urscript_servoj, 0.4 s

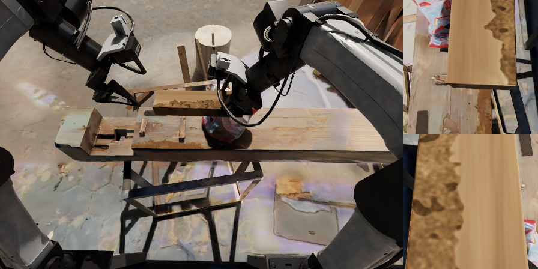R joints 17 110 106 -72 -37 -64, 359 -81 214, 0 64 -77, 100 -5 -4, 56. L joints -10 117 126 -90 40 77, 379 123 256, 1 -65 -76, -100 1 -1, 97. Camera 53 -39 585, 50 2 -86, 2 -100 -1
servoj([0.3034, 1.9181, 1.8546, -1.2625, -0.6517, -1.1247]) # right
rq_move(109) # right
servoj([-0.1792, 2.0436, 2.2042, -1.5738, 0.6901, 1.3478]) # left
rq_move(2) # left

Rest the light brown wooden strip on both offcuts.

servoj([0.3147, 1.9517, 1.8876, -1.2368, -0.6739, -1.1323]) # right
rq_move(216) # right
servoj([-0.1813, 2.0438, 2.2025, -1.5953, 0.7151, 1.3518]) # left
rq_move(1) # left
